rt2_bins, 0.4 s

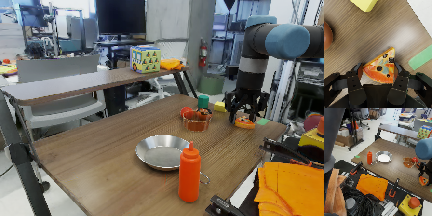R 480 -252 20, 0 1 -100, -63 -78 0, 55. Camera 245 400 302, 62 -70 -37, -74 -67 4

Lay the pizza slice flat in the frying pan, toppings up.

0 132 161 162 128 128 128 211
